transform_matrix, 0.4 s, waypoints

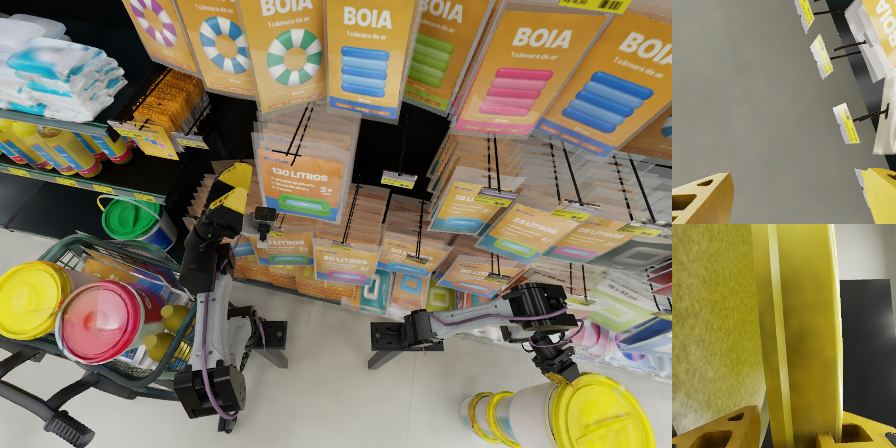R -125 -664 868, -88 -47 -13, -11 -7 99, 21. L 153 150 1398, 30 -59 75, 95 8 -31, 64. Camera -172 2 1838, 49 -2 -87, 1 -100 2
right matrix: 0.471 -0.107 -0.876 -0.125 -0.882 -0.073 -0.465 -0.664 -0.014 0.992 -0.129 0.868; gripper: 0.021
left matrix: -0.122 0.946 0.301 0.153 -0.805 0.083 -0.588 0.150 -0.581 -0.314 0.751 1.398; gripper: 0.064

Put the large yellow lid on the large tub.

right matrix: 0.505 -0.104 -0.857 -0.122 -0.863 -0.067 -0.501 -0.670 -0.005 0.992 -0.124 0.868; gripper: 0.000
left matrix: -0.122 0.946 0.301 0.153 -0.807 0.082 -0.585 0.149 -0.578 -0.314 0.753 1.397; gripper: 0.066
